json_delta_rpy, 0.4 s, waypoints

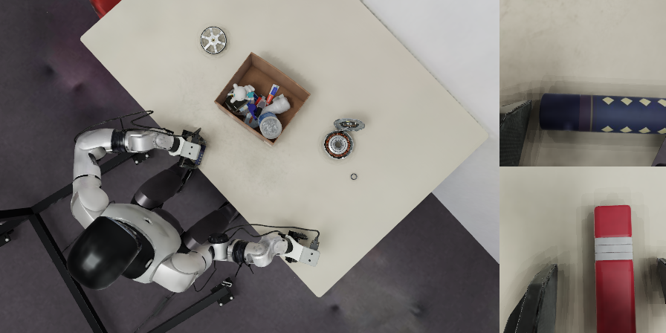R 231 -411 14, 22 -63 -74, -95 -31 -1, 61. L 272 40 14, 19 -61 -77, -95 -31 2, 80. Camera 295 -150 1186, 4 3 -100, 60 -80 0

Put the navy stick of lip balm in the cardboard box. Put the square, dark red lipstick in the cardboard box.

{"right": {"position": {"x": -2.0, "y": 0.0, "z": -2.1}, "rotation": {"roll": -0.4, "pitch": 0.6, "yaw": 0.7}}, "left": {"position": {"x": 0.0, "y": -0.2, "z": -0.5}, "rotation": {"roll": -0.1, "pitch": -0.1, "yaw": 0.6}}}
